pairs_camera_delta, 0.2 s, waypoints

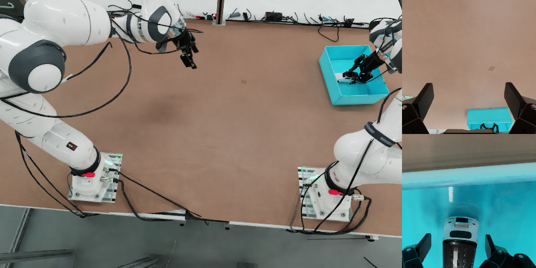R 819 -310 1295, -27 38 89, -8 91 -41, 79. L -22 -324 1047, 42 41 81, 9 -91 41, 88. Camera 1085, 0 -41 -91

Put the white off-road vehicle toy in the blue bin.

R: position x=+3 y=-22 z=-61 rotation rx=-0.6 ry=+0.3 rz=+0.1 grip=+1 | L: position x=+0 y=+0 z=+0 grip=+1
